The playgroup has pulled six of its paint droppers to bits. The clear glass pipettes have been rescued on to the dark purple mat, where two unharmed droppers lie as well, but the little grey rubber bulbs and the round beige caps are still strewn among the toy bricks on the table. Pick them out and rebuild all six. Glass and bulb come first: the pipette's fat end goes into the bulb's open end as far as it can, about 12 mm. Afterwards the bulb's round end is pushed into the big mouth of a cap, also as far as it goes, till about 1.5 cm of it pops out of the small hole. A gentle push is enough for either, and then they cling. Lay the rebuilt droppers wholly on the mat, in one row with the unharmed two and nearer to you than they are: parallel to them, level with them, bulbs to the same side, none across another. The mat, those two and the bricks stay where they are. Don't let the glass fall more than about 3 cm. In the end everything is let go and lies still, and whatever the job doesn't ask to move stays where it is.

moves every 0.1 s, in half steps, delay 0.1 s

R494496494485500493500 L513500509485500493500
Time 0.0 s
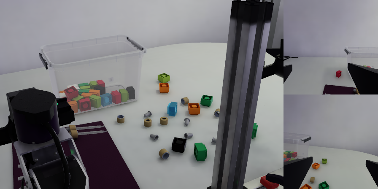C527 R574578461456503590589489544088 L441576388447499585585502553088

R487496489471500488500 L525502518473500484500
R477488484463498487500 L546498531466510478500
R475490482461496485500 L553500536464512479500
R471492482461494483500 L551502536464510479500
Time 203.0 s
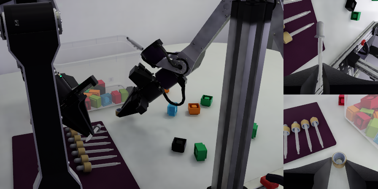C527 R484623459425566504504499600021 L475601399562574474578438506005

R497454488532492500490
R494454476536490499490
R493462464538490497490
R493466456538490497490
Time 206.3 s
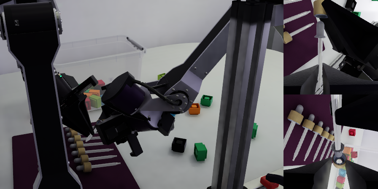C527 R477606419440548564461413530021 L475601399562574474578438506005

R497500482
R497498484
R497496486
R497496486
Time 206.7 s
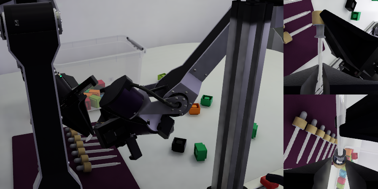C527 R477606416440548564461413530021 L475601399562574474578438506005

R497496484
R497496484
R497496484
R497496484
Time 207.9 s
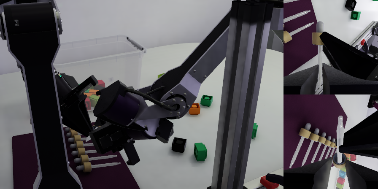C527 R476604410441548565461413529021 L475601398562574473578437506005

R498498494
R498498494
R498498494
R497498492
R498498494
R498498494
R498500494
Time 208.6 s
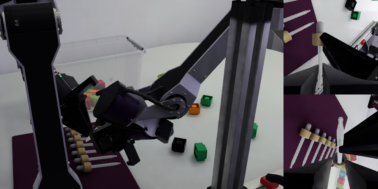C527 R476604410441548565461413529021 L475601398562574473578438506005

R498500496
R500500496
R500500496
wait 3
R500500498500500500514
R500500498500500500514
R500500498500500500511
R503500512 L500498496
R501500516
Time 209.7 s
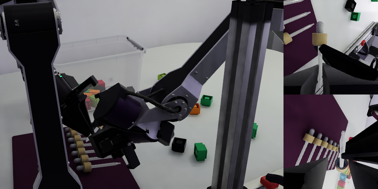C527 R475604407439549562460413529033 L475601399562574474578437506005

R501500514
R501500508
R515494519502500500520
R530490530502500500520
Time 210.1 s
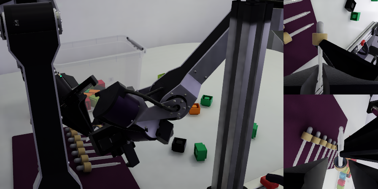C527 R475604408440548563461413529037 L475601399562574474578437506005

R549486540500502498511
R557482540
R563478535 L504504500491488511496
R566478531 L506508502483478519496
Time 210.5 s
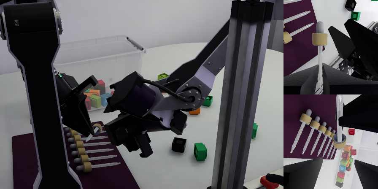C527 R484602415441549564461413529052 L475601399561575474579439509005

R568478523 L510512501484476521497
R570478519 L512512499484476521497
R571478515 L510512499484476523497
R571478513 L510510499486476523497
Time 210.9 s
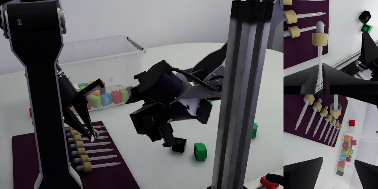C527 R496599419441549564461413530052 L475603399554580474583454533005

R571478511 L512510501488474523497
R573478509 L512510499488474523496
R575480507 L512512499488474521496
R573480505 L512512499488474521496
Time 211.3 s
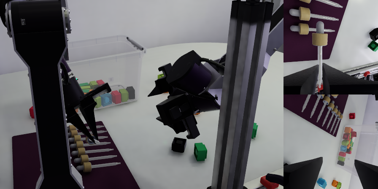C527 R509596422441549564461413530052 L477606400546585475580473554005

R546486503 L510512499490474523496
R520492501 L510510499492474523496
R506498498 L512510499492472521496
R504502498 L512512499492472521496
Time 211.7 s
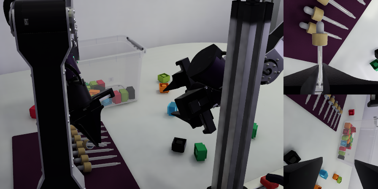C527 R516593422440548564461413530052 L478608400537590476569491572005

R504502498 L510512499492472521496
R504502500 L510512499493472521496
L510512499493470521496
L512512499493470521496
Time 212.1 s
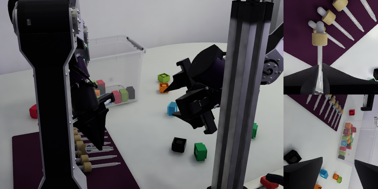C527 R516593422440549564461413530052 L479610400528593478550506586005

L510512499495470520496
L510514499497470520496
L510514499497470520496
L510514499497470520496
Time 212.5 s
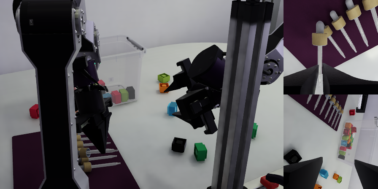C527 R517593422440549564461413530052 L480613400519596479526515595005

L510512499497470520496
L508512499497470520496
L508514499499470520496
L508514499501470520496
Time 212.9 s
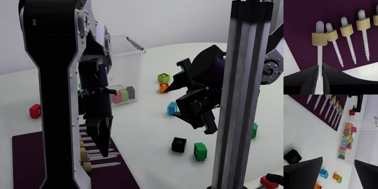C527 R517593422440549564461413530052 L481615401509598481499519598005

L508516497501470520496
L508514497501470520496
L508516497503474516496
L508520497503480512496
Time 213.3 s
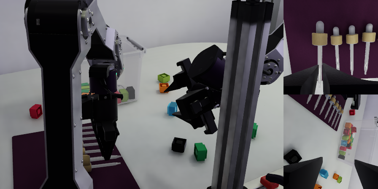C527 R517593422440549564461413530052 L481618401499599483473516595005

L506524498500490506496
L504526498
L502526496
L502522496
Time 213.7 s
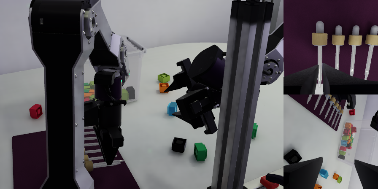C527 R517593422440549564461413530052 L482621401496599484466514593005

L502520496
L502518498
L502518496
L502516498
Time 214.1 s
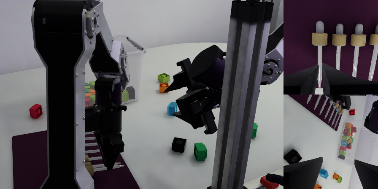C527 R517593422440549564461413530052 L482625401496599484466514593005

L502510498
L502504498
hold
hold
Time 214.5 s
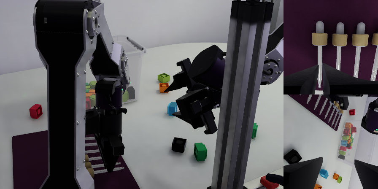C527 R517593422440549564461413530052 L482626401496599483466514593005

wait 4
L500504500
L500508500
L500508498500500500520
L500504498500500500520
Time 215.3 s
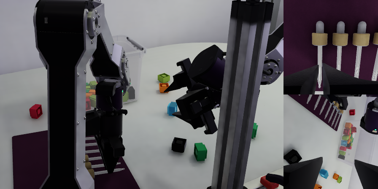C527 R517593422440549564461413530052 L483627401496599484466514593007

L500502498500500500514
hold
hold
hold
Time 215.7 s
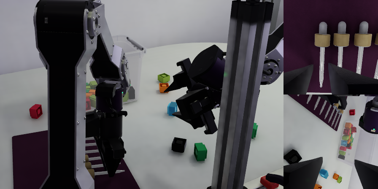C527 R517593422440549564461413530052 L483627400496599484466514593024

hold
L500476500
L500452500
L499430512
